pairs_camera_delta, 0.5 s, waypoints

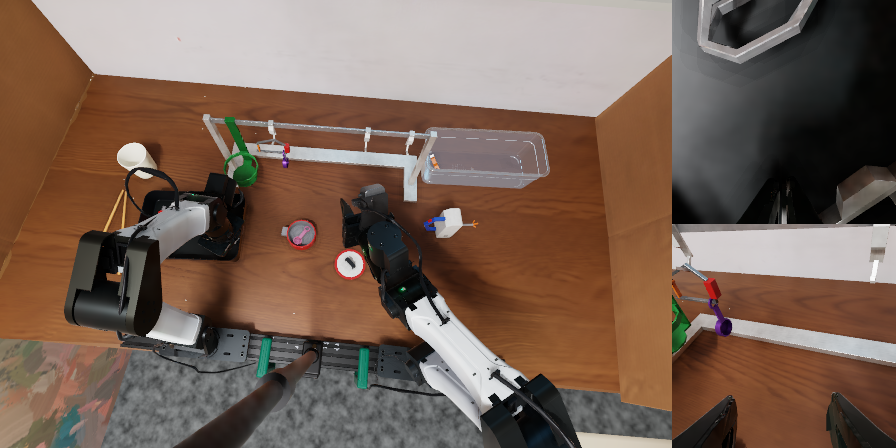R 36 -47 726, -34 -72 60, 94 -23 25, 41. L -282 40 890, -11 27 96, 49 -82 29, 3. Camera 871, 1 -34 -94

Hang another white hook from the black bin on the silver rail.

R: position x=-34 y=+49 z=+0 rotation rx=+24.8 ry=+10.8 rz=-22.6 grip=-1 | L: position x=+6 y=-22 z=-61 rotation rx=+0.6 ry=+3.1 rz=+6.4 grip=-3
